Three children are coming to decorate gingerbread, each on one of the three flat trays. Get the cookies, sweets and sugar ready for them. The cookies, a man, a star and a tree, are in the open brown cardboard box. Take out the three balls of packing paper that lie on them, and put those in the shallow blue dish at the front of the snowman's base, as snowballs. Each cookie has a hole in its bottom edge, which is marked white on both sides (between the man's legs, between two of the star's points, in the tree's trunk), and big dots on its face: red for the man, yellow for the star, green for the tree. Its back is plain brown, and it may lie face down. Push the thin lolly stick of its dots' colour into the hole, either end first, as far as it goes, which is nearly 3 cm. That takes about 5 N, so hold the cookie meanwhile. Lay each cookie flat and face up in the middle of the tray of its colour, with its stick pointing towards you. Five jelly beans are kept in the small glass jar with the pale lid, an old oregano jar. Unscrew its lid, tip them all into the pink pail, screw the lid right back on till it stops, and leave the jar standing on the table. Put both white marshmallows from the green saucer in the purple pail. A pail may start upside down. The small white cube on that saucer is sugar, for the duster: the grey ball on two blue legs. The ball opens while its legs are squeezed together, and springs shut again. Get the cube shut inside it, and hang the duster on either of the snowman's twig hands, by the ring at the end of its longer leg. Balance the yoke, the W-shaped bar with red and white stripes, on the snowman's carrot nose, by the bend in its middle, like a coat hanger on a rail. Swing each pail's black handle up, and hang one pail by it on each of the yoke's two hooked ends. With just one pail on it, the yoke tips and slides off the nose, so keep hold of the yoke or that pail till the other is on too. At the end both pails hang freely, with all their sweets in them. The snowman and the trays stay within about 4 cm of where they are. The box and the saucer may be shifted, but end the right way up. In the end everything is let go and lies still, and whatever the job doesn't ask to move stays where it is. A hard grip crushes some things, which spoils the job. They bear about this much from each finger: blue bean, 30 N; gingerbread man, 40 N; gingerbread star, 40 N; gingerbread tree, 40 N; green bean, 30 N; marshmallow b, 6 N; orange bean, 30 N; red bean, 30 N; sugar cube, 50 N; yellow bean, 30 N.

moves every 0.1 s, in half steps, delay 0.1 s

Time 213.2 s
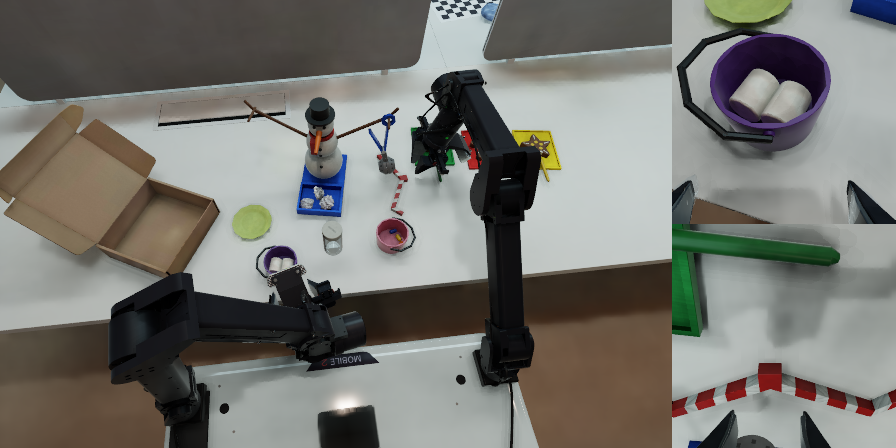C561 R545695398467594493517499401034 L472696320468557575592500539076

R496492501
R494494501
R496494501
R496494501
R496494501
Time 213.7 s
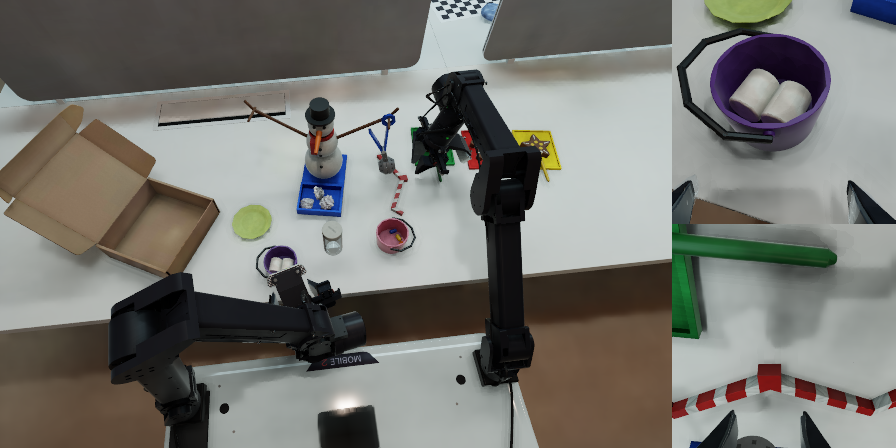C561 R545695398467594493516498401034 L472696320468557575592500539076

R498494502
R498496502
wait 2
R494508501
R490518501500498500500
R486530500
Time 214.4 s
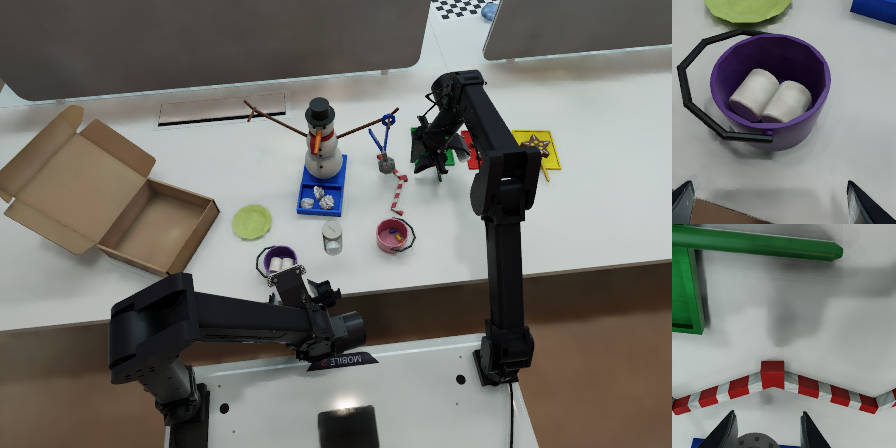C561 R544695398466594494517499401034 L472696320468557575592500539076

R486536498
R488536499498498500500
R490528501
R494520501
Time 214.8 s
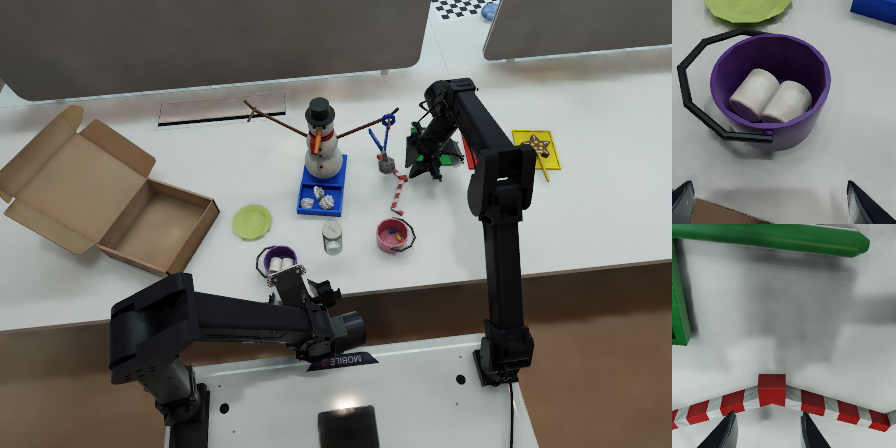C561 R541700398466594494518500402034 L472696320468557575592500539076

R496522498
R496524498
R496526498
R494526497
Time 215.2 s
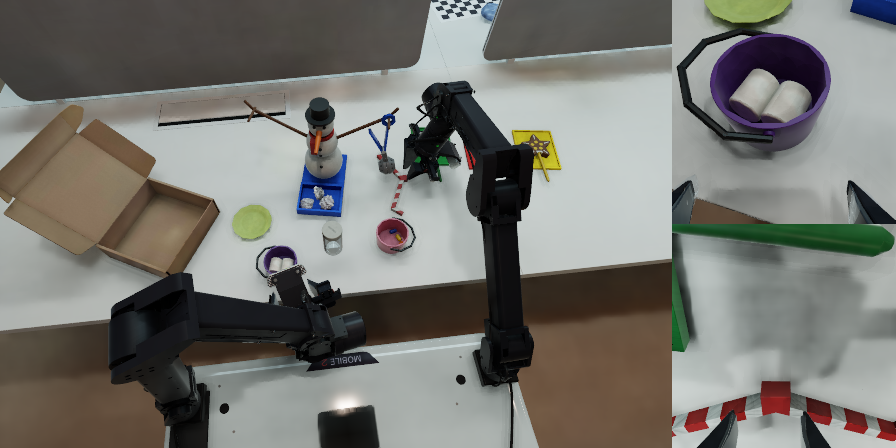C561 R540702398466594494518500402034 L472696320468557575592500539076

R497522496
R499520496
R499518496
R498514498
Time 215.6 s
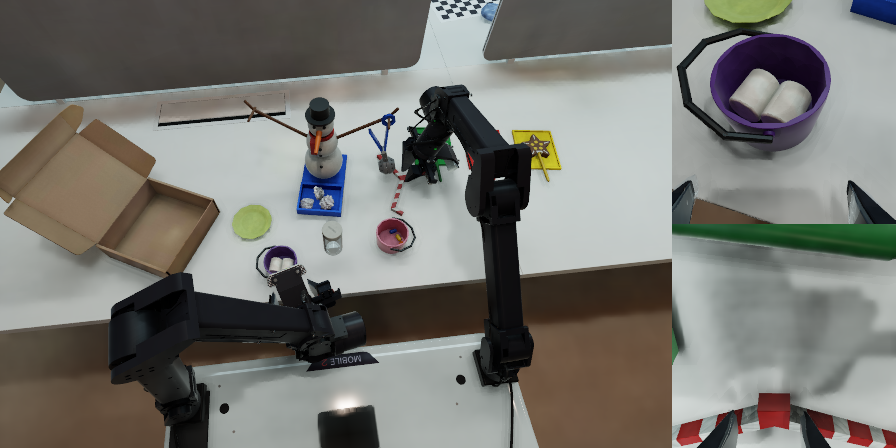C561 R540704398466594494518500402034 L472696320468557575592500539076

R500512498
R500512498498500500467
R500512498498500500467
R500510496498500500482
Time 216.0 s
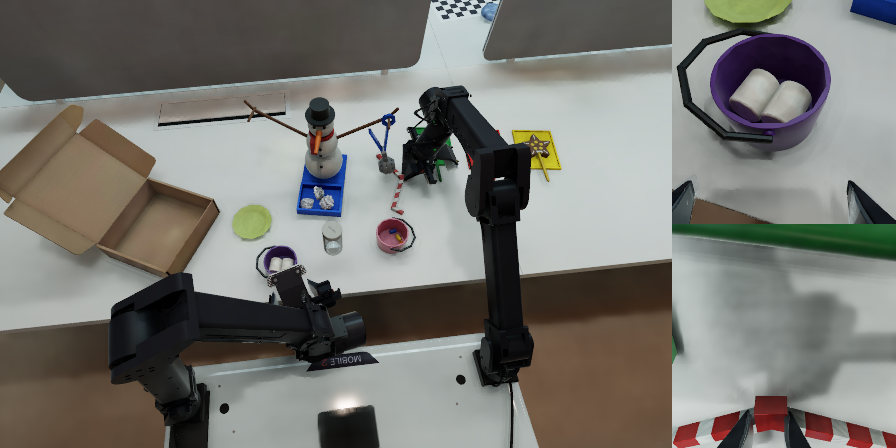C561 R539704398466594494518500402017 L472696320468557575592500539076

R502510498498500500486
R502510498498500500486
R500508498498500498486
R500508498
R500508498
R500506498
R500506498
R500506498
R500506498
R500506498
R500506498
R500506498
R500506498
R500506498
R500506498
R500506498
R510494487498496498490
R519484478499492494490
R535482458498488488490
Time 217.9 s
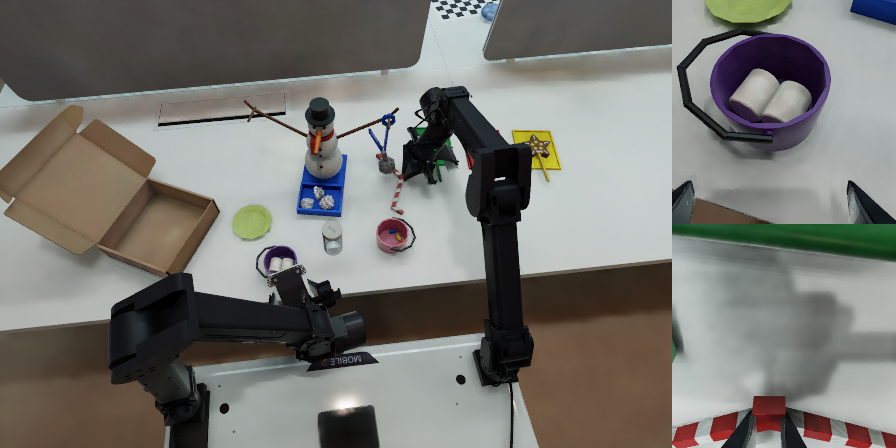C561 R539704398465594494519501402015 L472696320468557575592500539076

R553482444498484482490
R561480443500482480490
R561478447502482480490
R554472452508482483490
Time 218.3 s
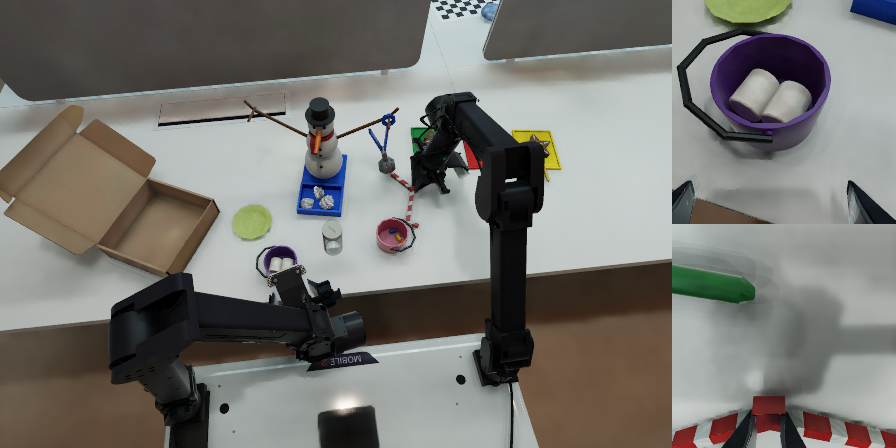C561 R547703387474596488529496404015 L472696320468557575592500539076

R548466456512482485490
R530452469522484489490
R515442480529486492490
R497428490539486495490
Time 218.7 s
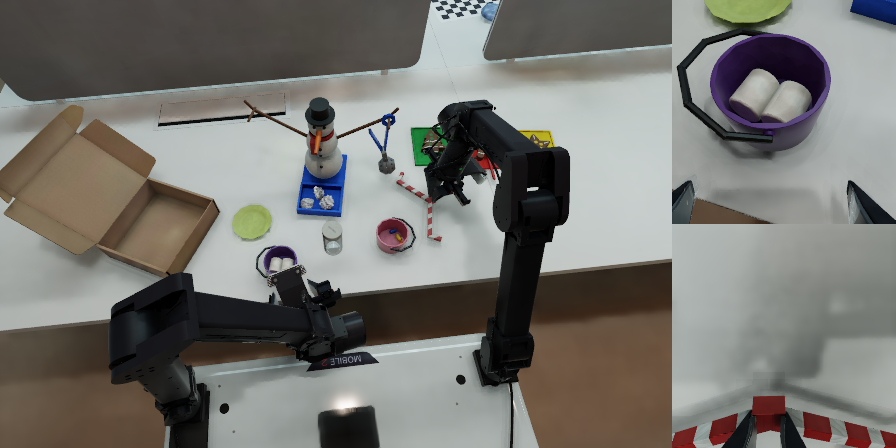C561 R555698377485599494538500408015 L472696320468557575592500539076

R487422492543486497490
R476426499543486495490
R472432501541486491490
R459440505538484485490
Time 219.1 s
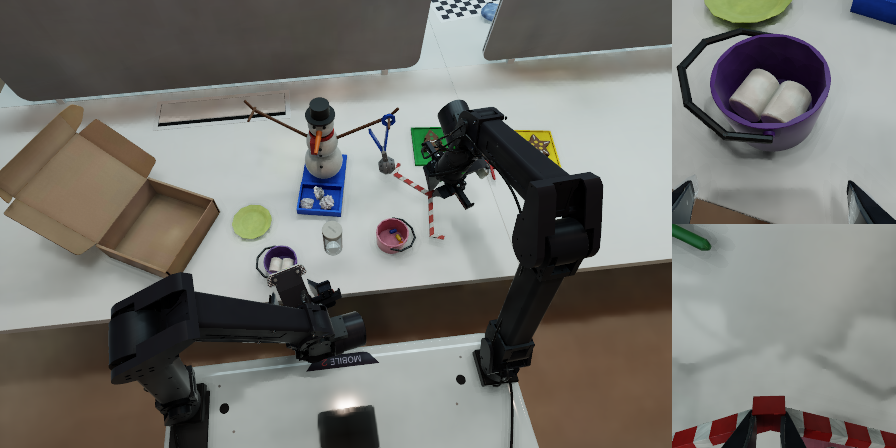C561 R551687374487598514546518413015 L472696320468557575592500539076

R453444508537484480490
R446450509535482478490
R444454509533484476490
R444452511533484476490
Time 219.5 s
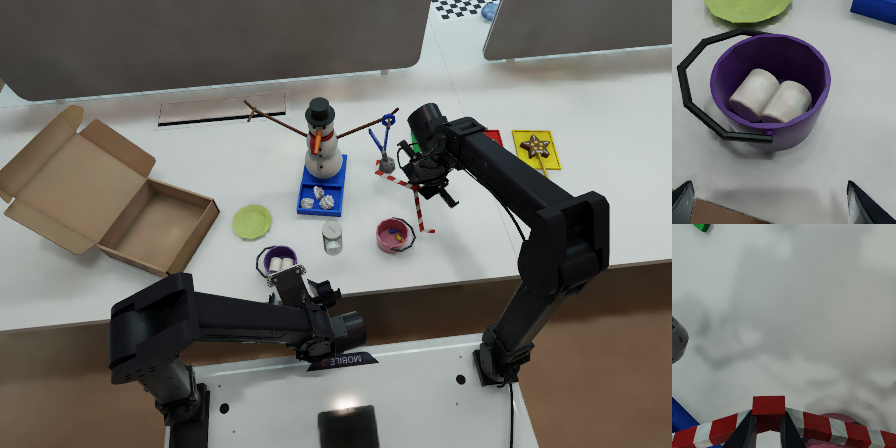C561 R538680374497594533563527427015 L472696320468557575592500539076

R444450511533486476490
R446446513535486476490
R444446513535484476490
R444450513533484476490
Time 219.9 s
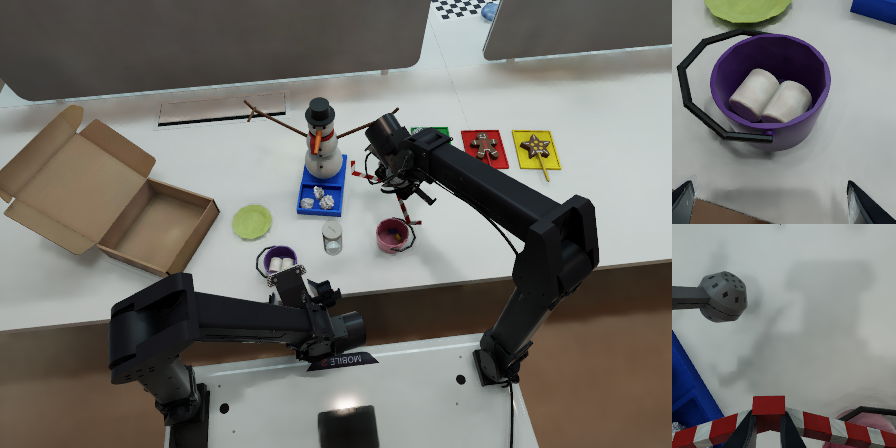C561 R528675374505588548575528440015 L472696320468557575592500539076

R444448513533484476490
R442446513535484476490
R442446511535484476490
R442444511535484476490
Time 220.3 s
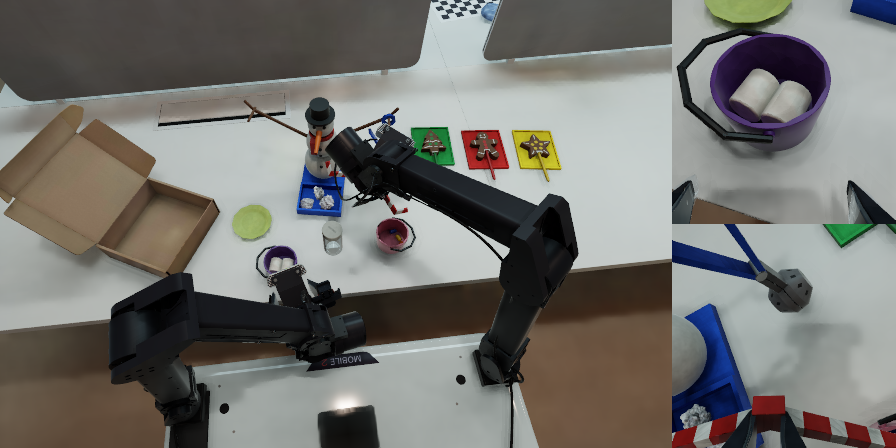C561 R515670374511577563586525456015 L472696320468557575592500539076

R444444511535484476490
R444442513535484476490
R442442511535484476490
R444442511533486478490
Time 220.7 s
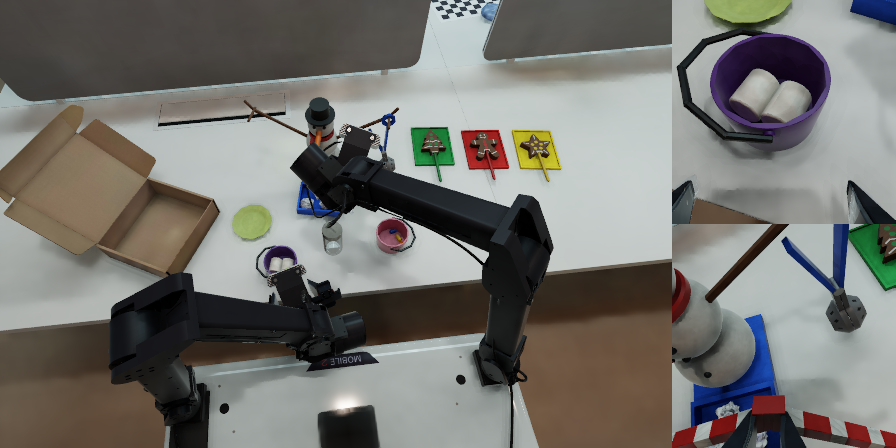C561 R502664375512562578595516472015 L472696320468557575592500539076

R452444510531488480490
R467450510524492485490
R475454509522494489490
R477456507519494492490
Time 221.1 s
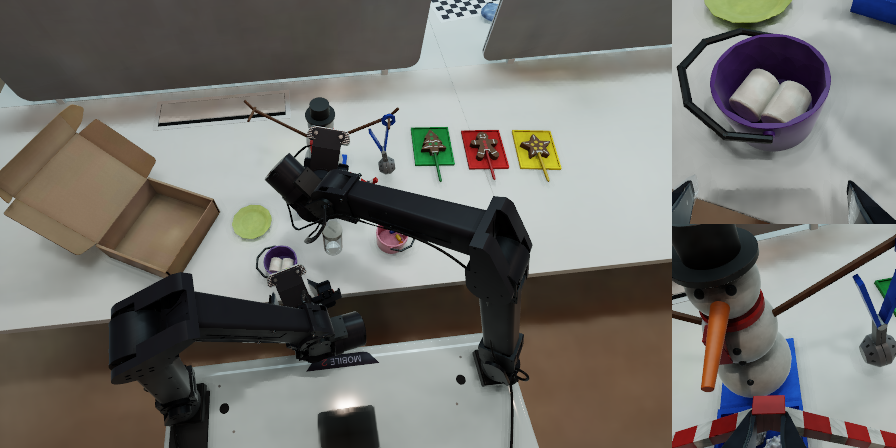C561 R492659375511549587598507484015 L472696320468557575592500539076

R479458505517496494490
R485464504515498494490
R489466505515498496490
R493466505512500498490
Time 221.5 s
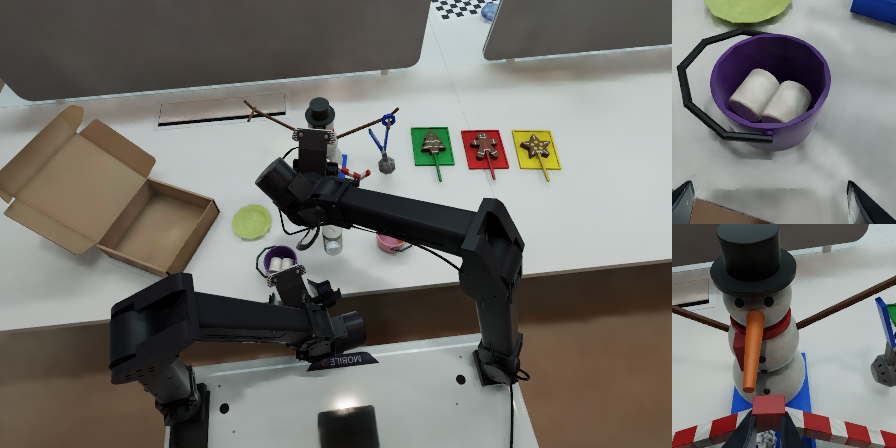C561 R487657375509542591599501490015 L472696320468557575592500539076

R493468505512500499490
R491468505512500498490
R491466505512498499490
R498470504508500499490
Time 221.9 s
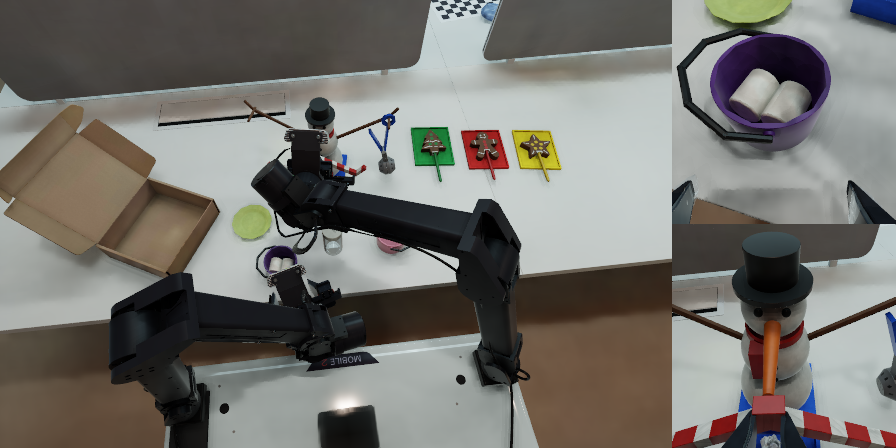C561 R485656376508538592600498492015 L472696320468557575592500539076

R503472504508502503490
R505474505506504503490
R505474505505504505490
R506474503506504503490
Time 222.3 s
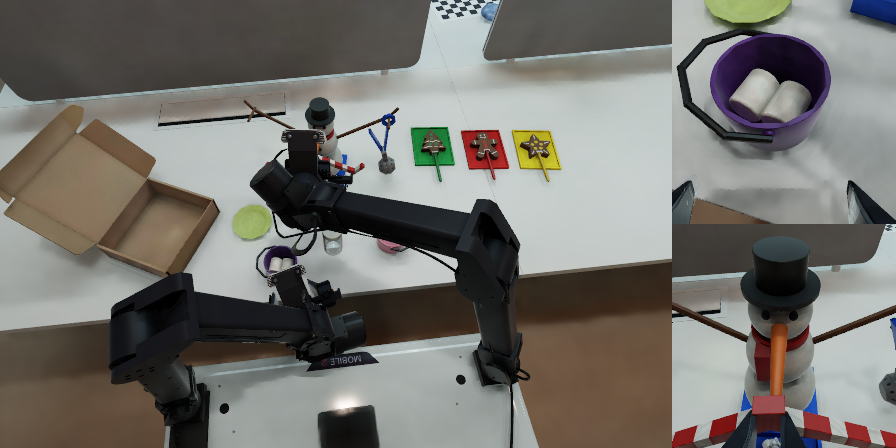C561 R484655376507537593600497493015 L472696320468557575592500539076

R506474503506504503490
R506480503504502502490
R504486500
R502488500
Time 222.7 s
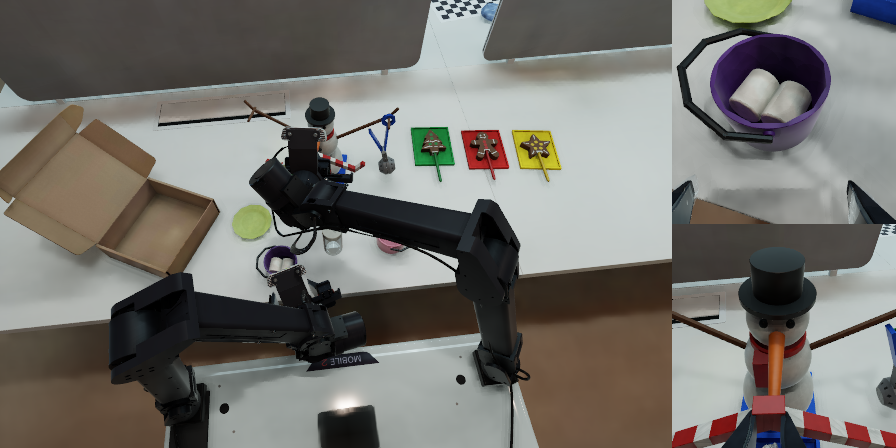C561 R485653376508536593600498492015 L472696320468557575592500539076

R500494500
R500498500
R502498500
hold
R502502516506504501490
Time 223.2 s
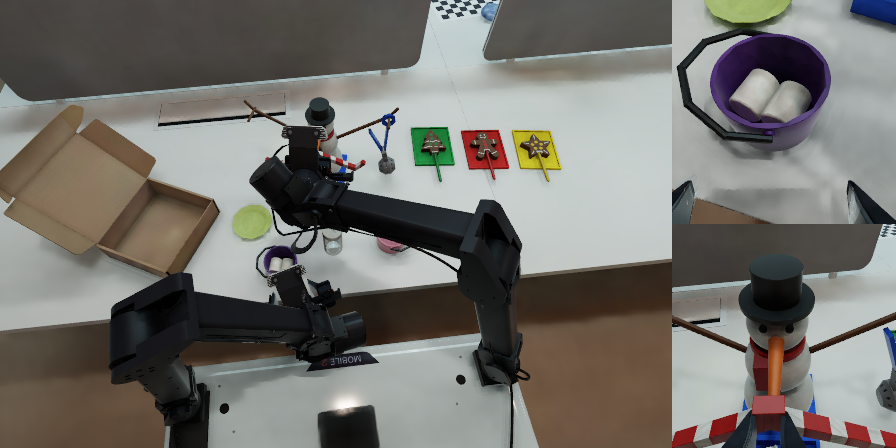C561 R485652376508535593600499492015 L472696320468557575592500539076

R502506531508508499490
R503510525506506499490
R501512522
R499506522
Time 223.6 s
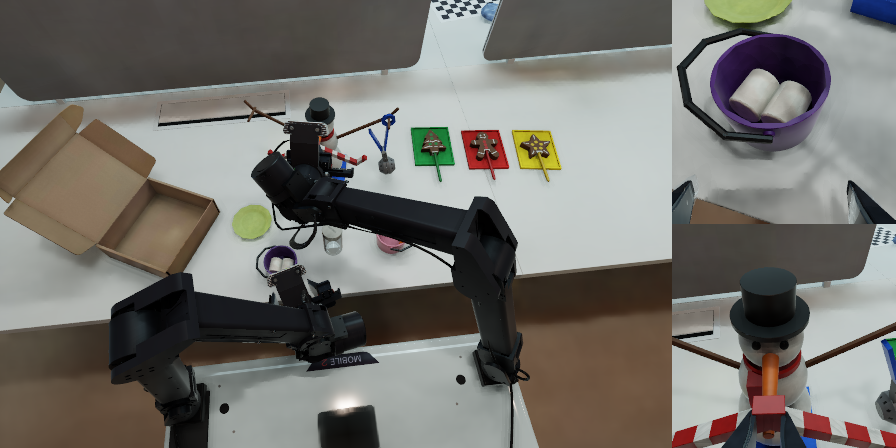C561 R486652380511531594599499488015 L472696320468557575592500539076

R499510524
R496510520
R492510513
R492512513
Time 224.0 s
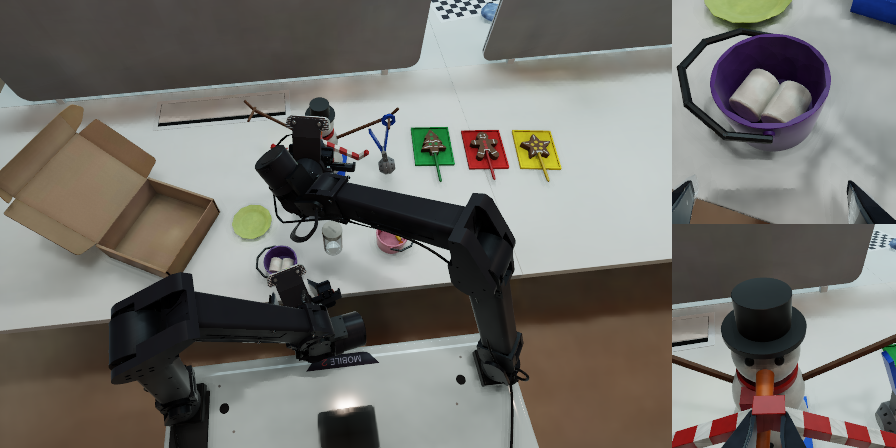C561 R487652384513531594599499487015 L472696320468557575592500539076

R492516515
R492516513
R491514507
R492512503
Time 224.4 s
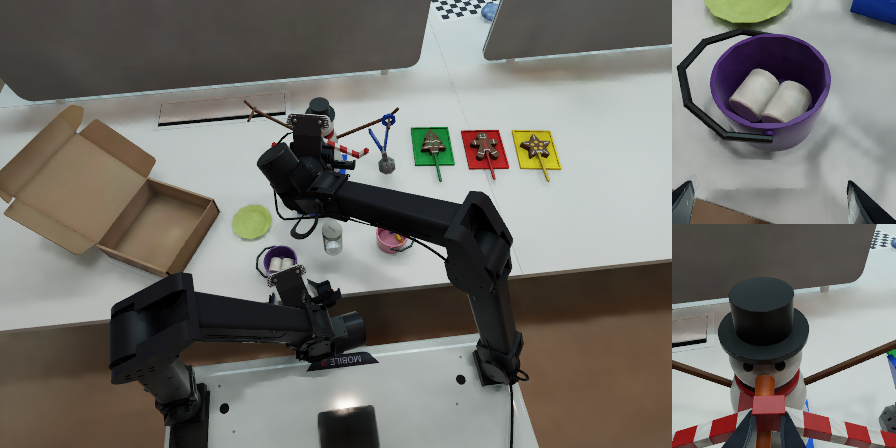C561 R487654386513531594599499487015 L472696320468557575592500539076

R492512503
R494512503
R494512501500498500519
R494512501500498500519
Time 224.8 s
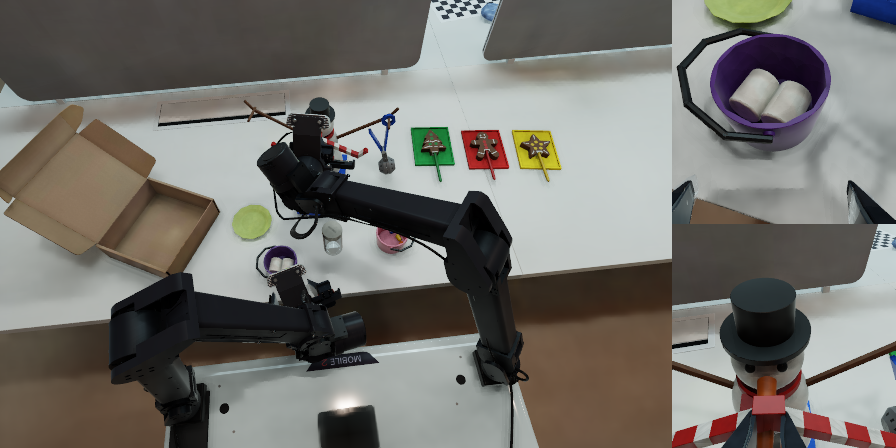C561 R487654386512530595599500487019 L472696320468557575592500539076

R494512501498498500514
R496510500
R496506500
hold
